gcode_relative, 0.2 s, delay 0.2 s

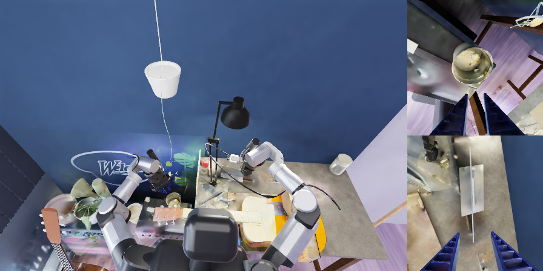R 542 -217 180, 35 15 -92, 93 -21 32, 44. L 458 218 21, 2 -27 -96, 58 -78 23, 24. Camera -128 0 1157, 68 2 -73, 5 -100 3

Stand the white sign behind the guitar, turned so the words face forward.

T1 G91 G1 X3.9 Y2.3 Z-10.0 A0.3 B-0.3 C0.2 S34.4
T2 G91 G1 X0.0 Y0.0 Z0.0 A0.0 B0.0 C0.0 S23.1
